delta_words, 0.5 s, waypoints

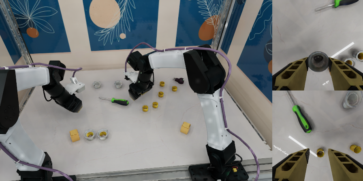R 10 599 684, -18 96 23, 72 -3 69, 44. L -284 583 589, 16 93 32, 85 3 -52, 48. Camera 676, 0 64 77, 100 0 0

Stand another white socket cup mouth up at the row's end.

R right 123 down 13 away 160 cw 17 tipleft 1 open 1 L right 184 down 9 near 79 tipaway 3 cw 31 tipright 3 close 5
